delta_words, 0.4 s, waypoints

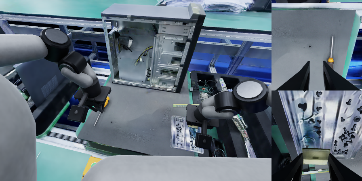R 233 468 290, 5 97 24, -97 -1 23, 38. L -133 392 299, 5 100 -2, -97 5 22, 20. Base. Camera 507, 0 70 71, 100 0 0

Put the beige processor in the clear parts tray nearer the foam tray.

R right 1 down 7 tipaway 0 close 11 L left 18 up 5 away 7 tipaway 1 tipleft 1 open 1 B500500500
